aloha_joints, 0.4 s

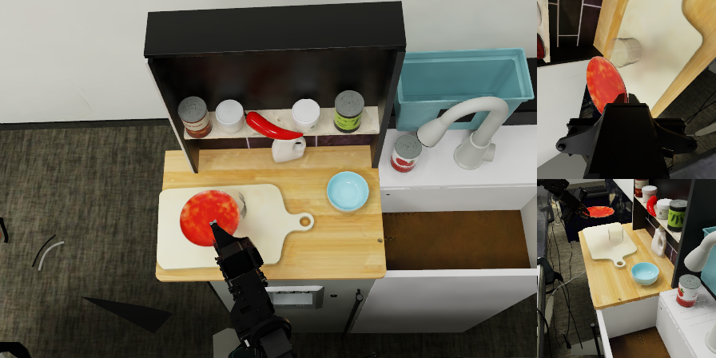R joints 27 -26 51 1 23 88, 236 126 121, 57 33 -75, -66 -37 -66, 4. Camera -1 0 937, 39 7 -92, 1 -100 -7
[0.466, -0.447, 0.896, 0.009, 0.398, 1.534, 0.08]

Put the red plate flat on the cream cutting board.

[0.589, -0.272, 0.864, -0.003, 0.283, 1.542, 0.00]
